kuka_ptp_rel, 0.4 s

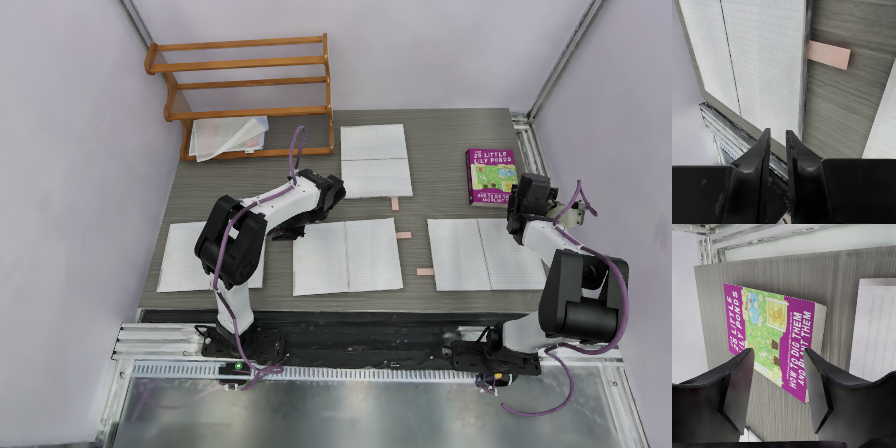R joints -8 86 42 5 26 82, 397 -400 98, 64 -52 -57, -68 -4 -73, 40. L joints -32 108 75 -73 -42 -38, 269 251 90, 19 67 -72, 7 -74 -67, 10. Camera -154 23 949, 47 7 -88, 6 -100 -5

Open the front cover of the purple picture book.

R: PTP_REL {A1 -0.49, A2 4.44, A3 -1.88, A4 8.75, A5 0.35, A6 0.00}
R: GRIP(38.8)
L: GRIP(9.9)
